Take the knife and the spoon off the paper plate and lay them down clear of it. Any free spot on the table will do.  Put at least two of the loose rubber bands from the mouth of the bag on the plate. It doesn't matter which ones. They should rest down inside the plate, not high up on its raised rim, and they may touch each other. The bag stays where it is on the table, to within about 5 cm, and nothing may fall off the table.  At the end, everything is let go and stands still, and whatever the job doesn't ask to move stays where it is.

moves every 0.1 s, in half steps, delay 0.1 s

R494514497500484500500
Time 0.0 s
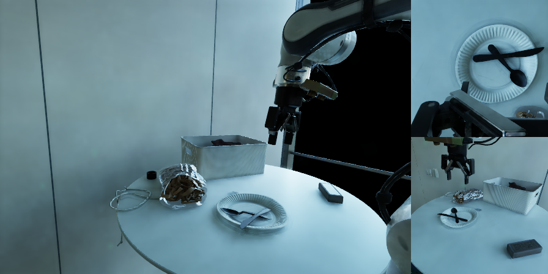C509 R556535400490600497425491434088e619475297

R489526493502468500500
R483538490502454498492
R479544492504446498492
R478548496506444501491
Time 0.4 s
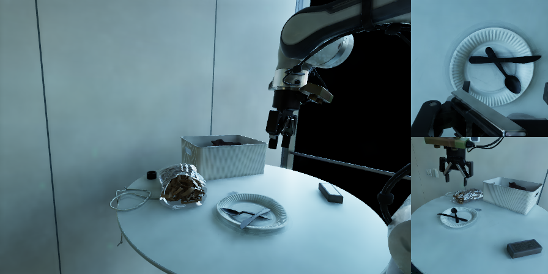C509 R555538398492600495435491424083e620475298

R480548498508442501500
R482548498508442501493
R482546498508442501500
R480546498508442501493
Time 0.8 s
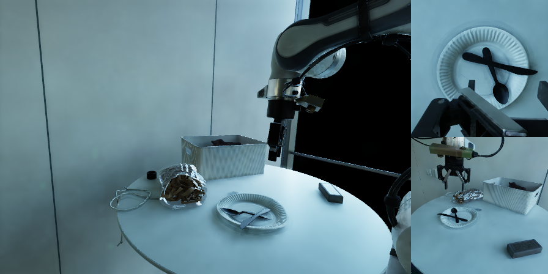C509 R552544396494600495459493409074e622475300

R480546498506442501500
R478546498506442501492
R478546498506442501500
R478546498508442501493
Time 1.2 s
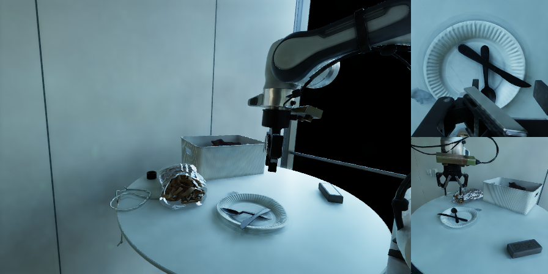C509 R549551394496600495486494401066e625475303

R478546498508442503500
R478546498506442503492
R478546498506442503500
R478546498506442503493
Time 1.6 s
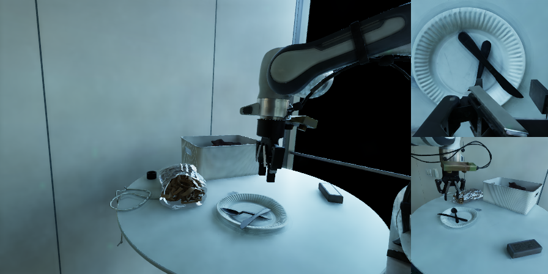C509 R546558393497600495515496401057e626475307

R478546498506442501500
R478546498508442501492
R476546498508442503500
R482532500506458503500
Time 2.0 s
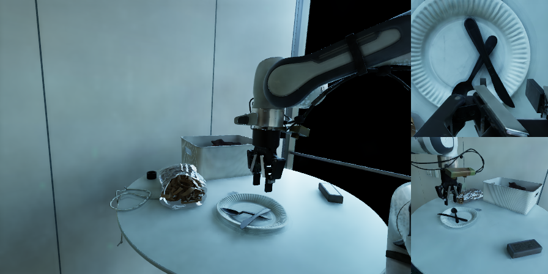C509 R544564392499600496542497409049e627474310

R484530500504462502500
R484526502504464502500
R484528502506464503500
R486522503504472502500
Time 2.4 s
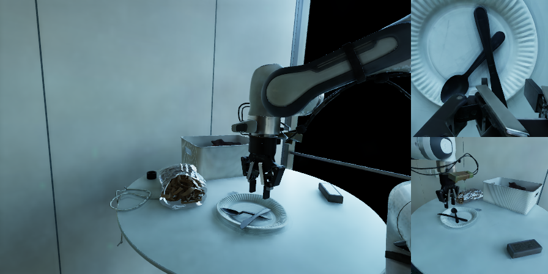C509 R542568391500600497558498419048e627474313

R488520503504476502492
R488518503504476504492
R487518505504476504495
R486520503504474504500
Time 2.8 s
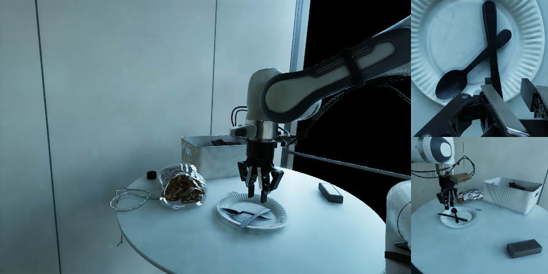C509 R541571390501600498567498426040e627474315

R486520503504474502500
R488516503504482502500
R491510505504488502500
R493506507504492504500
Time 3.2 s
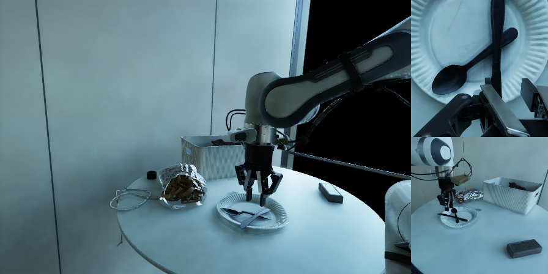C509 R540573390501600498574498433040e626473316

R493504507504494504500
R493502505504496504500
R493502505504496504500
R496502504
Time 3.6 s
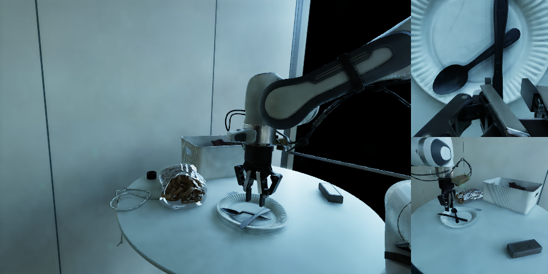C509 R539574390501600499575499434040e626473316

hold
hold
hold
hold
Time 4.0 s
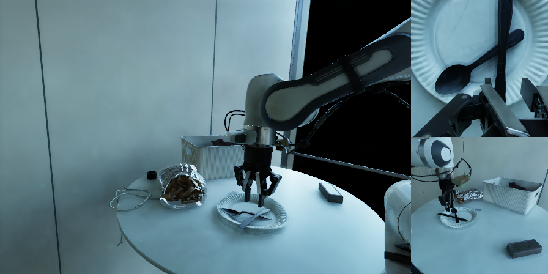C509 R539574391500600500576500435040e627473317

hold
hold
hold
hold
hold
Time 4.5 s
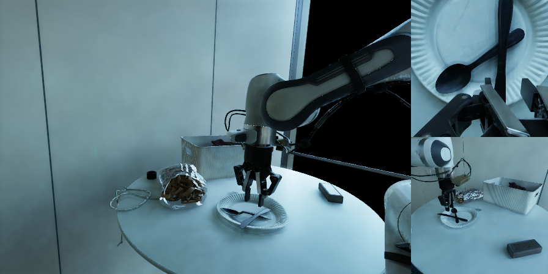C509 R539574391499600500576501435040e627474317

hold
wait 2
R502526500
R504550502
R502572502
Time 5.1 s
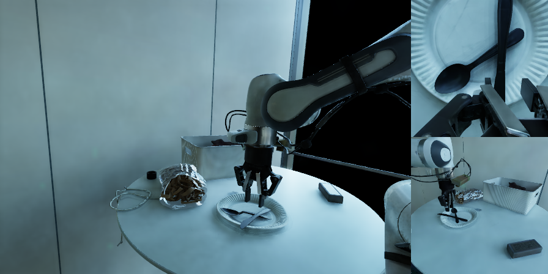C509 R539575390499600500576501435040e627474317

R502582502
R500562504
R499540506
R499518510
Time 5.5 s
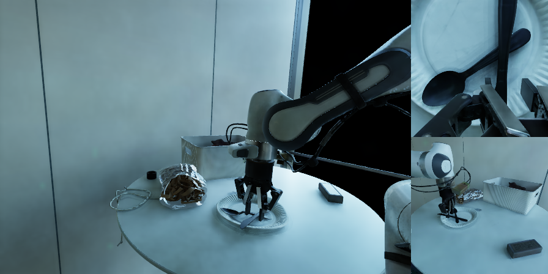C509 R539585389498600500576501435040e625473318

R497508512
R499504512
R499504510
R499504510500502498461
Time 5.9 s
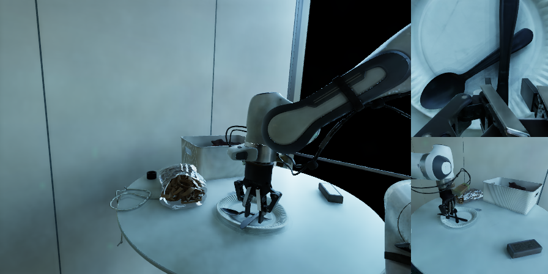C509 R539586389498600500576501435040e624472319

R499504510500500498461
R499500508500500498464
R501498508500500498473
R502498504500500498483
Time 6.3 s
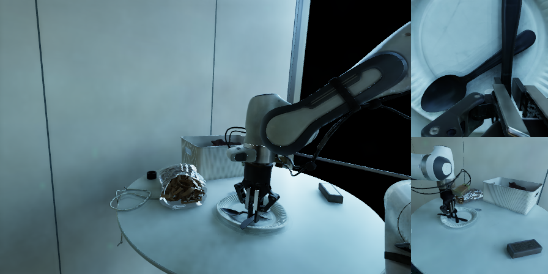C509 R539587390499600500576501435016e623472320

R502498502500500500486
R502498500500500500486
R502498498500500500486
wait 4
R500482496
R500466496
R502434496
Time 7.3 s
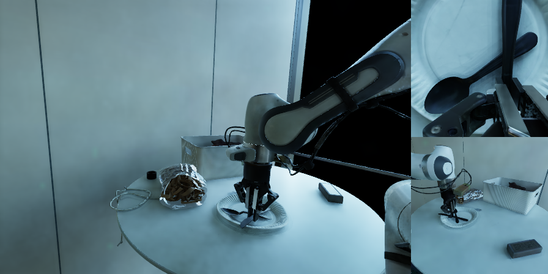C509 R539586391499600500576501435015e622472320

R503406494
R503420492
R503446488
R502474482
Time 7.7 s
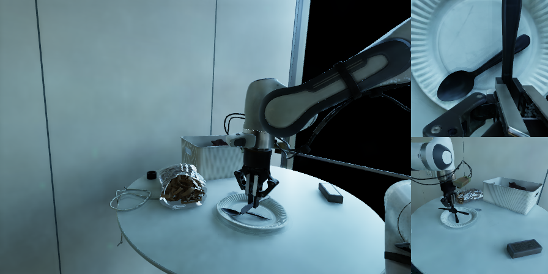C509 R539576393500600502576501435015e625473318

R502492482
R502496482494500499490
R500496482494500499490
R499496486
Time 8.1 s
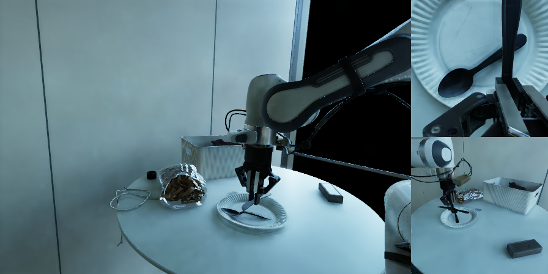C509 R539574392500600501576501435015e627474317

R499494492
R498496496
hold
hold
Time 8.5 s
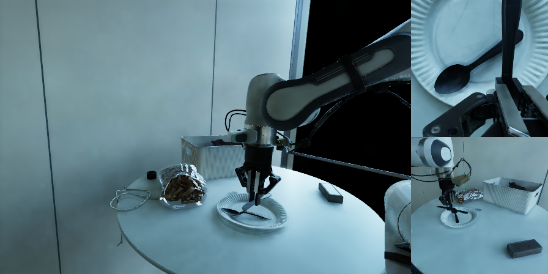C509 R539574391500600500576500435015e627474316

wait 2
R506500521500516498490
R512502539500532498490
R519504558500546496490
R521508570501552494490
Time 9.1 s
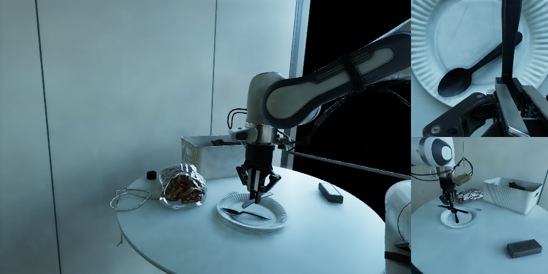C509 R540573393499600500572501430015e626473316

R521514576499556494490
R517516578499558492490
R516518580501558492490
R514518582501558492490
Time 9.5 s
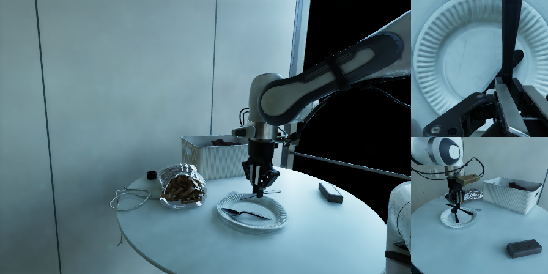C509 R544572401501600499551499414015e621471317

R514518582501558494490
R514518584503558494490
R516518586503558494490
R514518586503558494490
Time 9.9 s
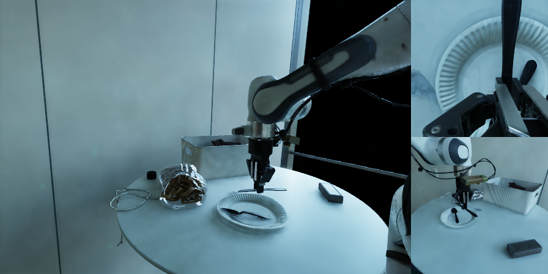C509 R547573410503600498527497404015e613469321

R514518586503558494490
R514520588503558492490
R516520588503558492490
R518520588503558492490
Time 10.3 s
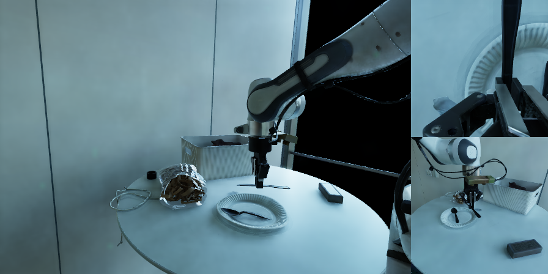C509 R550573420504600497500497400015e606467326

R518520586503558492490
R520520586503558492490
R520522584503556492490
R522522584501556490490
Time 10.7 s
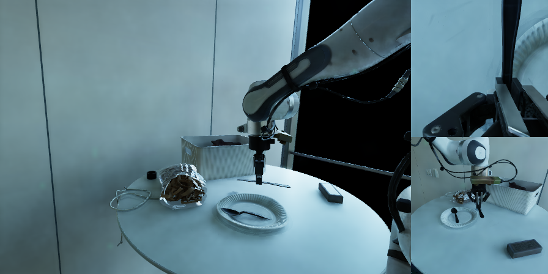C509 R552574430505600496473498404015e599467332

R520534580501554490490
R521542574501550490490
R517540556501536492490
R512546543501524492490
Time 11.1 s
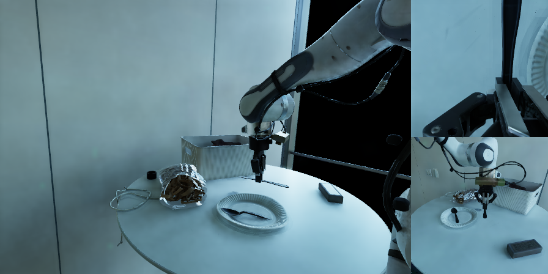C509 R555576439506600495451498413015e593468339

R507548533503514494490
R505548527502510496490
R505546527504508496490
R507542527504508496490
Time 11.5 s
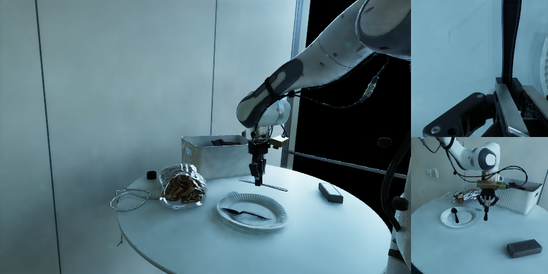C509 R555581441508599493447498415015e589469343

R508540525504506498490
R508538525506506499490
R508536523506506499490
R508536521506504499490
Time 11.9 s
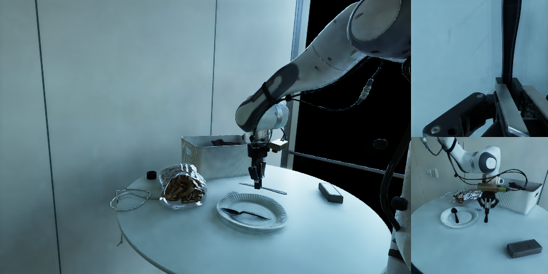C509 R555584443508599492446498416015e587469345

R506532519504504498490
R506528517504504498490
R506524517
R508520517506502499490
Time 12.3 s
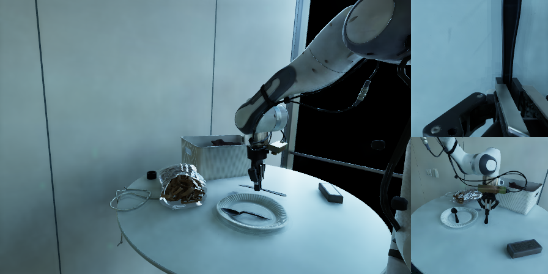C509 R555586443508599492445498416015e586470346

R508518517506502499490
R508518517506502499490
R509518511
R508514505
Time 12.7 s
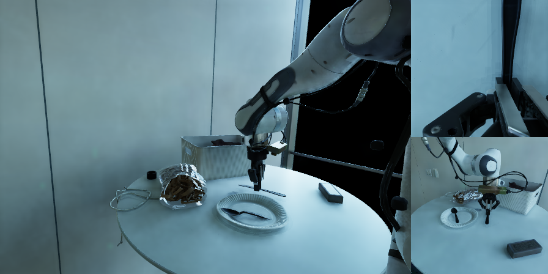C509 R555587445508599494445499417015e586470346

R504508500
hold
hold
R502496498
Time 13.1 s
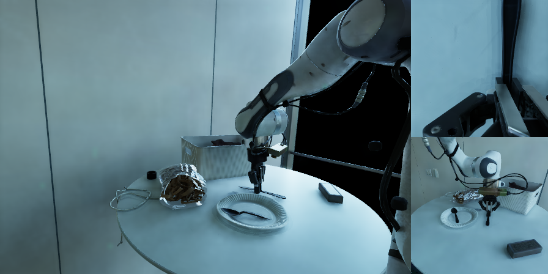C509 R556589445508600494445500417015e585470347

R502496498
R502496498
R500496498
R500496498
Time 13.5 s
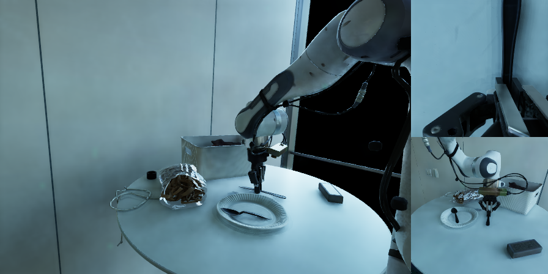C509 R556589445509599495445500417015e585470347

R498496498
R498496498
R498496498
R498496498
R498498496
hold
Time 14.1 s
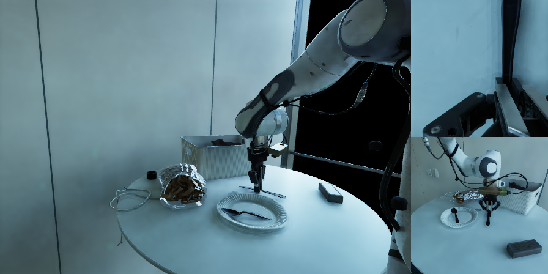C509 R556588445509600495444501417015e585470347

R498500496
hold
hold
hold
R498500498498500500522
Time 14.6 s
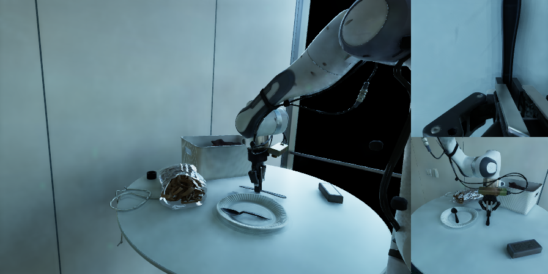C509 R556588445509600495444501417015e586470347

R498500500498500500522
R500500500498500500522
R500500500498500500513
hold
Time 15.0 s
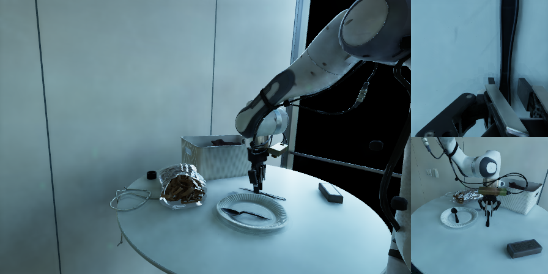C509 R556588445509600495444501417035e585470347

hold
hold
hold
hold
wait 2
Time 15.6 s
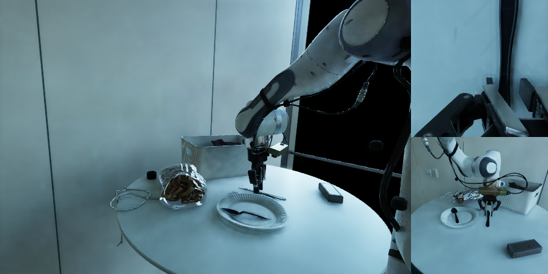C509 R556588445509599495444500417036e586470347

hold
R498470502500494502500
R498440502502486504500
R485418472501478506500
R473408441503470506500
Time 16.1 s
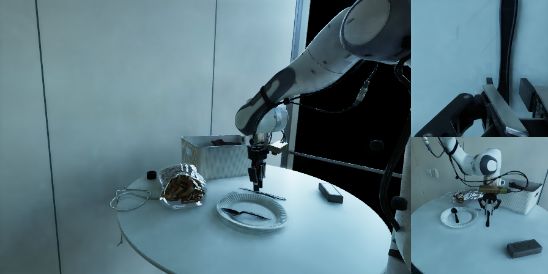C509 R556585445508599494446500416036e587470345

R468432415503468506500
R465460400505470507500
R472486397503472506500
R476500395504472504500
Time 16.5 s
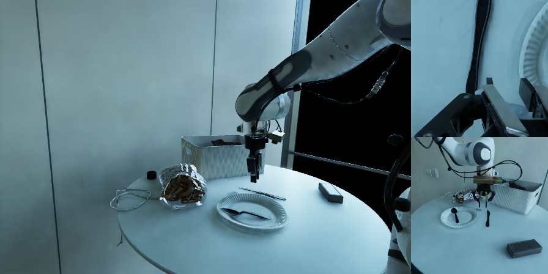C509 R549574436506600496458499409036e594468337

R475504399505474507500
R475504405505474507500
R473504407507474507500
R471504409509474509500
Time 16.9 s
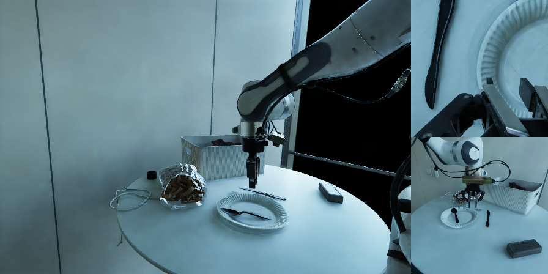C509 R544574421505600495468497405036e601467329

R472504415509474509500
R480504438509480507500
R485504450509482507500
R486504460509486507500
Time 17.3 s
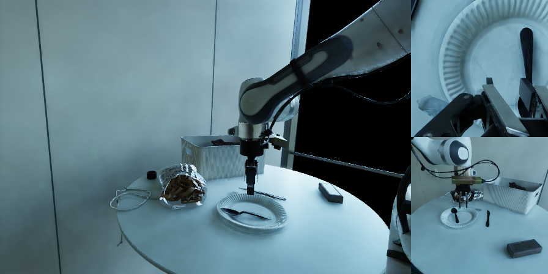C509 R540574409504600496478497402036e607467323

R485506464509486507500
R485506468509486507500
R487506473509488507500
R490506479507490507500
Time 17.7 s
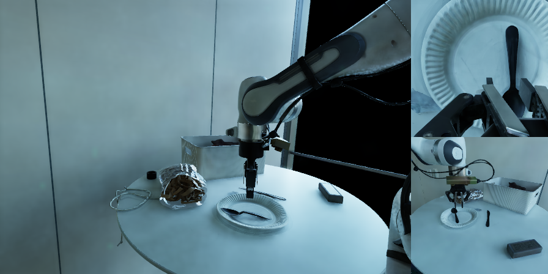C509 R538574403503600497483497401036e610468320

R492504483507490507500
R491504485507492507500
R489504485507490507500
R489506485508492505500
